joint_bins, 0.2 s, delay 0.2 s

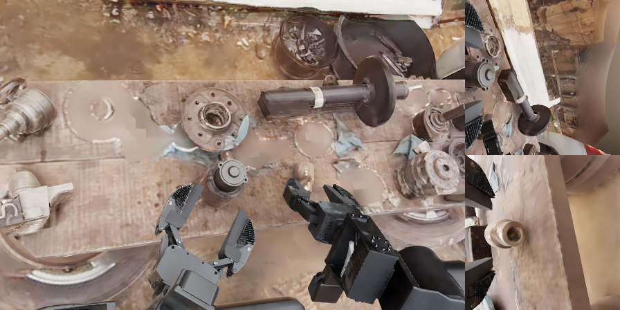R joints -23 -55 83 -126 111 12 76, 343 -177 54, 72 -12 -68, 18 98 2, 63. L joints 143 119 70 -125 24 -21 54, 292 44 162, 83 -53 -18, -55 -83 -4, 67. Camera 149 197 713, 35 -29 -89, -11 -96 27

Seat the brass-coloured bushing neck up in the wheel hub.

127 130 127 133 126 128 125 192 128 128 128 128 128 128 128 211
